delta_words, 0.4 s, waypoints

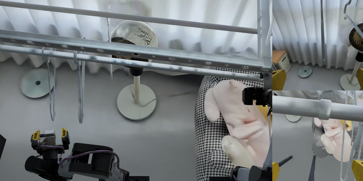R 458 1127 519, 1 88 48, 100 -1 0, 94. L -348 1319 444, -13 16 98, 99 5 12, 90. Camera 1445, 0 90 43, 100 0 0

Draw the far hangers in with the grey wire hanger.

R right 0 L right 5 up 5 cw 1 open 4
